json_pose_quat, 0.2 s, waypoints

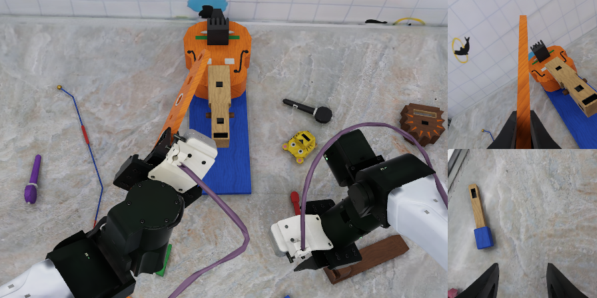R 209 -121 90, -19 50 -85, 94 35 0, 38. L 332 73 244, 97 -11 -20, -20 -84 -51, 9. Camera 1 8 841, 47 -2 -88, 1 -100 2
{"right": {"position": [0.209, -0.121, 0.090], "rotation": [0.227, -0.547, -0.790, -0.158], "gripper": 0.038}, "left": {"position": [0.332, 0.073, 0.244], "rotation": [0.136, -0.732, 0.250, -0.619], "gripper": 0.009}}

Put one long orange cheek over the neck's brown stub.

{"right": {"position": [0.167, -0.140, 0.063], "rotation": [0.210, -0.443, -0.865, -0.108], "gripper": 0.039}, "left": {"position": [0.332, 0.073, 0.245], "rotation": [0.139, -0.732, 0.255, -0.616], "gripper": 0.000}}
